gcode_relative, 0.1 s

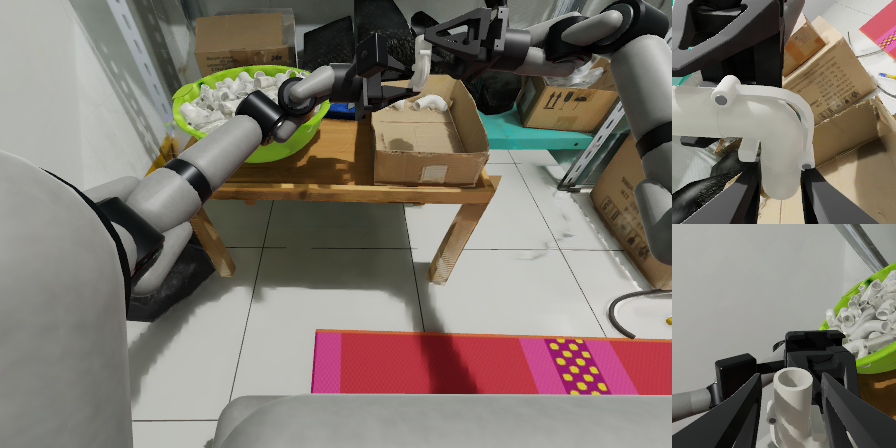R 605 -78 234, 8 99 6, 72 -2 -69, 38. L 603 -63 172, 14 -99 -7, -71 -5 -71, 24. Base. Camera 66 59 399, 70 0 -72, 0 -100 0

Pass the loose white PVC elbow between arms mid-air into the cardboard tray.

T1 G91 G1 X0.2 Y-0.1 Z-0.7 A0.0 B0.0 C0.0 S21.6
T2 G91 G1 X-0.8 Y-0.2 Z0.4 A0.0 B-0.2 C-0.1 S13.6
